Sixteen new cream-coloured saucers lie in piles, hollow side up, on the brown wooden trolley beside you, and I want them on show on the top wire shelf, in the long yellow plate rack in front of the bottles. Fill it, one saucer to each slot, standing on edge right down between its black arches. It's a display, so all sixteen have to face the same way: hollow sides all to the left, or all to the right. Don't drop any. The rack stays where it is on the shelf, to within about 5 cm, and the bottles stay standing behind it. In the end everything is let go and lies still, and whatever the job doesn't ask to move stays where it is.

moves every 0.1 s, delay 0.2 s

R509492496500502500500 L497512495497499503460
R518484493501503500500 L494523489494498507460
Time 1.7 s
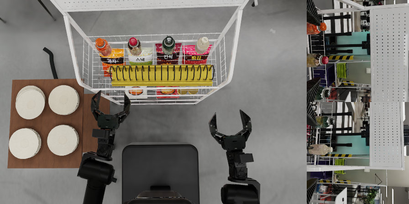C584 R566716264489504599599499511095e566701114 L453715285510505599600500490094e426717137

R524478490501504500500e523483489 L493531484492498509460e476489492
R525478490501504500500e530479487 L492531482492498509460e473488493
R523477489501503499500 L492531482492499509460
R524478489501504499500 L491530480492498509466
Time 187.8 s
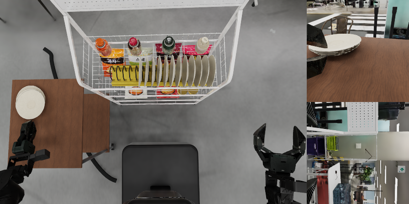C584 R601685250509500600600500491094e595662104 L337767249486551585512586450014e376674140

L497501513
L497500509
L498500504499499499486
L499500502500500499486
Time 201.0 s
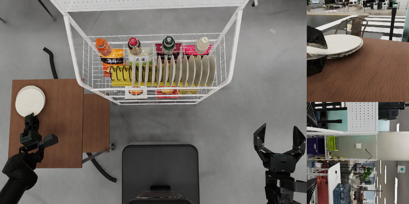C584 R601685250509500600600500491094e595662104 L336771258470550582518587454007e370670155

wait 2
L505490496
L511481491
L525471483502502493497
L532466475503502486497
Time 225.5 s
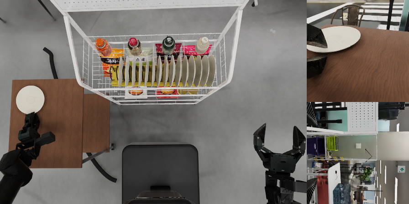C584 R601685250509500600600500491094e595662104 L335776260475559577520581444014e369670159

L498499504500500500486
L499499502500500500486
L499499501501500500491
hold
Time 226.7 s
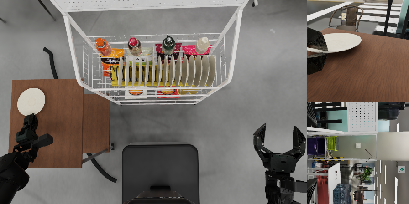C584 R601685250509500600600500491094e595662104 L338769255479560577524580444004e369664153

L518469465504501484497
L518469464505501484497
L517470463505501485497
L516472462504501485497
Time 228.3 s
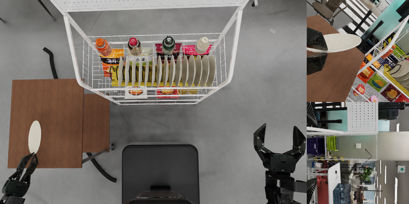C584 R601685250509500600600500491094e595662104 L360738213518548586567559454004e386652117

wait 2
L504501503501500499497e499503501
L515505510503500495497e498510503
L532511520505500490497e497519505
L549513530507501485497e496526508
L562513536508501481497e496531512
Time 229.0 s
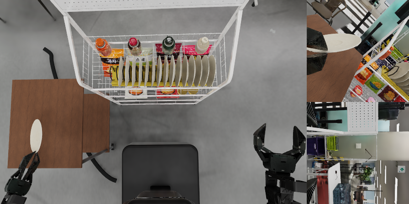C584 R601685250509500600600500491094e595662104 L364739216519544588570557456004e385655118

L571510541509501479497e495534515
L579505542508502477497e496535519
L583499541507503477497e496534522
L583494537506504477497e496532525
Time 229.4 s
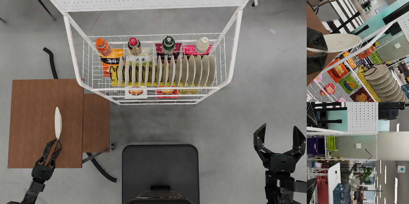C584 R601685250509500600600500491094e595662104 L388743231528527592583541462004e384667123

L580490532504504478497e496529527
L575487525503505480497e496524527
L568486519502505483497e496520526
L557487514500505486497e497515523
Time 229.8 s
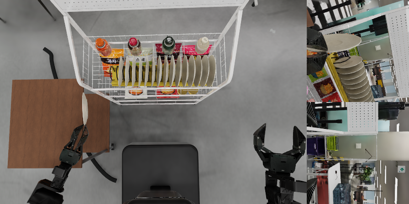C584 R601685250509500600600500491094e595662104 L419741246537509592591517462004e382679132

L546489508499505489497e497510519
L534491505499504492497e498507515
L521494502500503495497e499504509
L510496501e499502504
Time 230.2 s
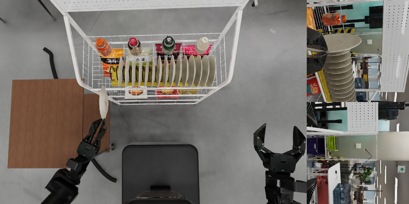C584 R601685250509500600600500491094e595662104 L439737251543502590590500457004e380684140

L504499500
hold
hold
hold
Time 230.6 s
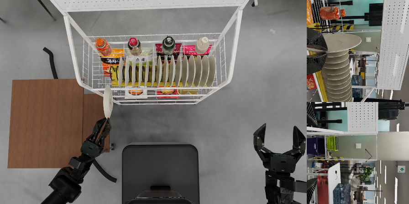C584 R601685250509500600600500491094e595662104 L443736252544500590590497456004e380686142

hold
L502500509
L502501519
L501503530
L501505534
L501503527
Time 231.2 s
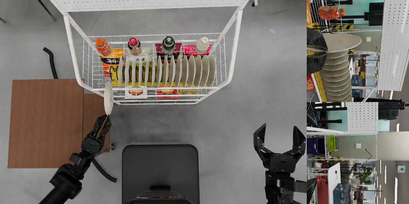C584 R601685250509500600600500491094e595662104 L443736257545500589589497455004e381688144

L501505527
L501509531
L499506527
L500508527
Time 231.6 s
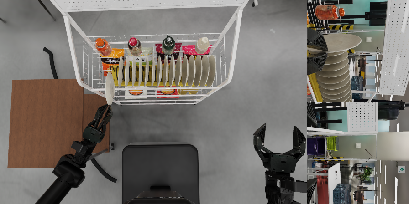C584 R601685250509500600600500491094e595662104 L444739269545500589589497455004e384695149

L501514530
L500511526
L499514524
L500520526
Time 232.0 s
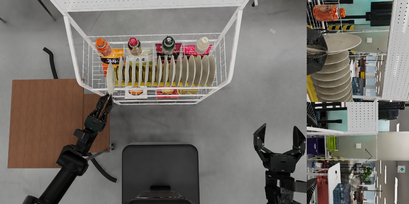C584 R601685250509500600600500491094e595662104 L444742280545500589589497455004e389702155

L500518522
L499515516
L499515511
L500513507
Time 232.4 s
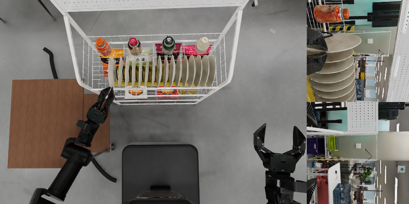C584 R601685250509500600600500491094e595662104 L444749289545500589589497455004e395709162

L499509505
L500504502500500501514
L500501501500500501512
L500500499500500501510
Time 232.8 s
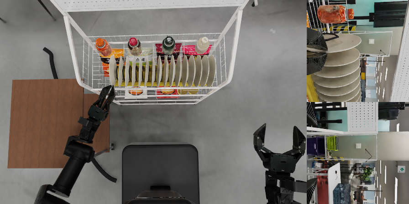C584 R601685250509500600600500491094e595662104 L443753291545500589589497455004e399712164

L499501498
L497497486
L495494475
L496485461499500500524
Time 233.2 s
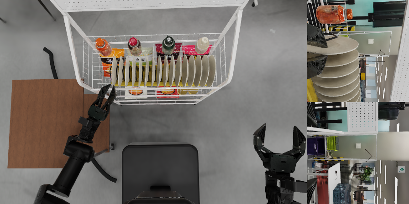C584 R601685250509500600600500491094e595662104 L443752291545500590590498455014e397710163

L497476453499500499524
L500472449499501499519
L502472450499501500507
L503471450
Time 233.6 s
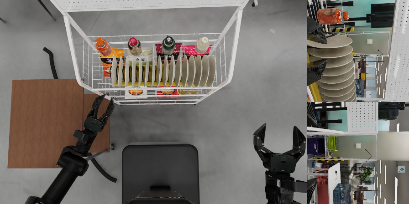C584 R601685250509500600600500491094e595662104 L441744276544500590590498456034e388701153

L503470450
L503471451
L504471451
L503484470
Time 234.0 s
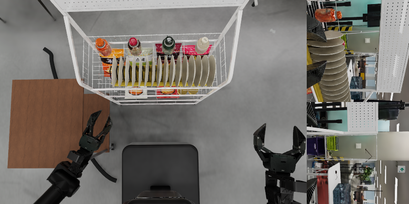C584 R601685250509500600600500491094e595662104 L441732256544500590590499456038e378684146

L503497489
hold
hold
L500502499
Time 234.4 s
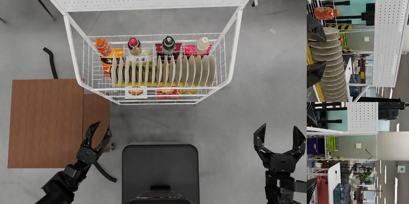C584 R601685250509500600600500491094e595662104 L442725247545500590590498455038e374674145

L500502499
hold
hold
hold
hold
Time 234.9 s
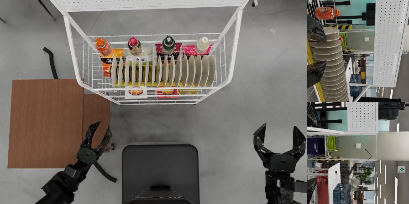C584 R601685250509500600600500491094e595662104 L442726246545501590590498455038e374673145

hold
hold
hold
hold
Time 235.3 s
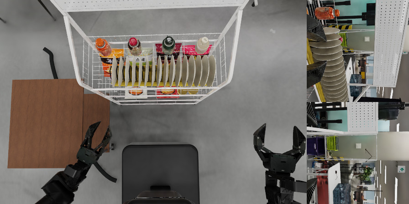C584 R601685250509500600600500491094e595662104 L442726246545501590590498455038e374673145

hold
hold
hold
hold
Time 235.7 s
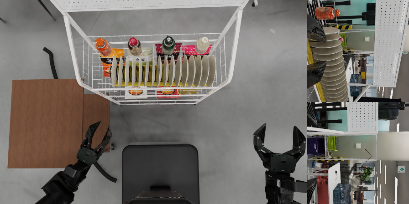C584 R601685250509500600600500491094e595662104 L442726246545501590590498455038e374673145

hold
hold
hold
hold
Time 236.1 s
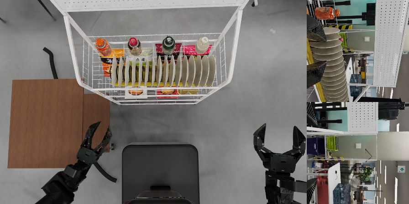C584 R601685250509500600600500491094e595662104 L442726246545501590590498455038e374673145

done
